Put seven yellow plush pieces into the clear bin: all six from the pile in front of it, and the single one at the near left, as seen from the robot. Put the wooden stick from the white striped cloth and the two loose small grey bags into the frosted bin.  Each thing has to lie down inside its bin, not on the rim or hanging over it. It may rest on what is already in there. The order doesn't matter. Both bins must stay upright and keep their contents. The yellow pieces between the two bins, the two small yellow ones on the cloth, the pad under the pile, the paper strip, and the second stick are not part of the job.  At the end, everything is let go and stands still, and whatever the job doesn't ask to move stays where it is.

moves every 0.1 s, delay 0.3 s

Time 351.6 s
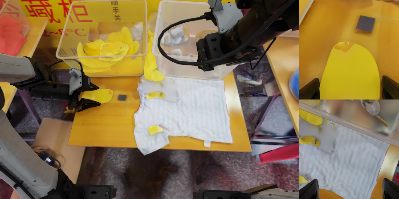C563 R541586322490593534596500526071 L455637325581557514519498402066

R500502501 L500502497499500501495
R500502501 L500502497499500501495
L500502497499500501506
L500501497
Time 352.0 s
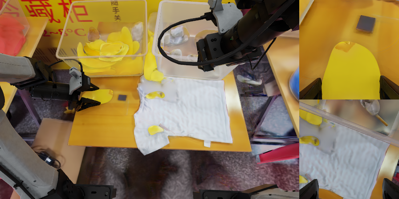C563 R541586322490593534596500526071 L455637325581557514519498402062

L501501497
L501501498
L501501497
L501501497
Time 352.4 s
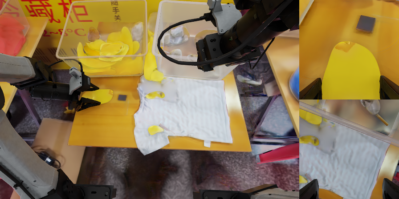C563 R541586323491594534596500526071 L455637325581557514519498402062

L501501497
L500501497
L500498496
L500496496500500501500
L499492495502500502500
L499488494504500502500
L498478494504500502500
L497467496503499502500
L498448497503498501500
L499433500504496500500
L500424507505495500500
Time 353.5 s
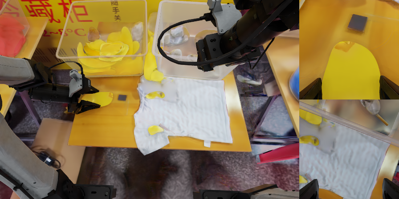C563 R541586323491594534596500526071 L455636321580559512519495402062

L500421515505493500500
L502422522504492500500
L506423526502492500500
L510432532501493499500
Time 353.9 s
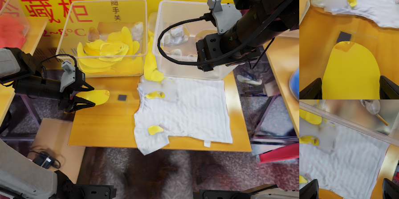C563 R541586323491594534596500526071 L456624317579561510520490403062

L513440535501494499500
L514452538500494498500
L515464540498494497500
L516478541495494496500
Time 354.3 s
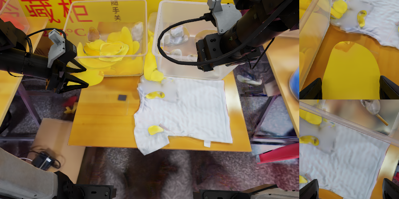C563 R541586323491594534596500526071 L456602325575564514528488405062

L516484542495494496500
L516489542496494496500
L516492541497495496500
L516497540498495496500
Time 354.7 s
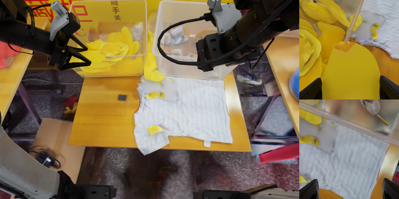C563 R541586323491594534596500526071 L458595338573566516533486406062

L515500540499496496500
L515504539500497496500
L515507539501497496500
L514510536502498496500
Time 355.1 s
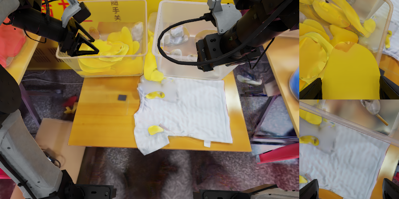C563 R541586323491594534596500526071 L461599350572568515538480410062

L514512533502499496500
L513512529503500496500
L512511524503501496500
L512506519504501496500
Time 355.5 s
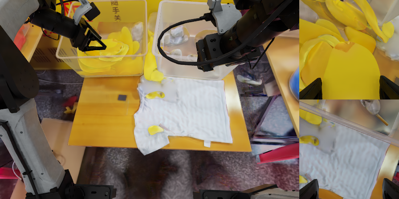C563 R541586323491594534596500526071 L463607361571568516541477412062

L511502516505502496500
L511499513505502495500
L511497511505502495500
L510495510505502495500
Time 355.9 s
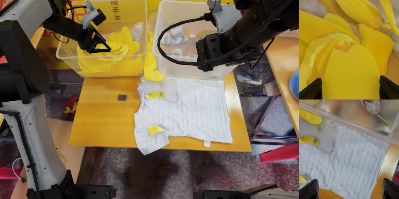C563 R541586323491594534596500526071 L464616367571569515542476412062

L511494507504502495500
L511496506503502495500
L511498505503502495500
L511498504502502495500
